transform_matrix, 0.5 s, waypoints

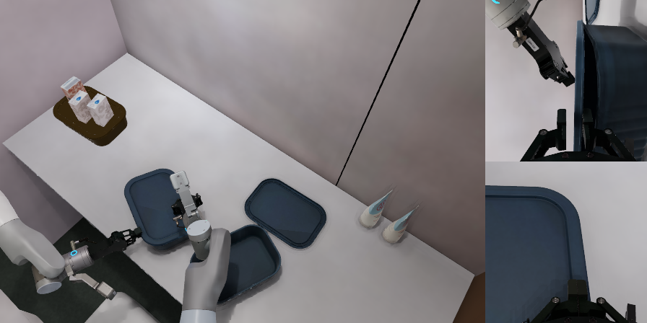R 561 -32 82, 42 71 -56, 86 -50 1, 0. L 393 -6 88, 90 -43 -5, -4 2 -100, 14. Camera 247 -481 1120, 43 31 -85, 59 -81 0
right matrix: 0.279 0.863 0.421 0.561 0.489 -0.505 0.711 -0.032 0.826 0.008 -0.563 0.082; gripper: 0.000
left matrix: -0.430 -0.042 0.902 0.393 -0.903 0.018 -0.429 -0.006 0.002 -0.999 -0.045 0.088; gripper: 0.014

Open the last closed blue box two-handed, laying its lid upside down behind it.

right matrix: 0.293 0.865 0.408 0.555 0.496 -0.502 0.709 -0.032 0.818 -0.005 -0.576 0.076
left matrix: -0.433 -0.003 0.901 0.403 -0.901 -0.005 -0.433 -0.010 0.005 -1.000 0.000 0.105; gripper: 0.000
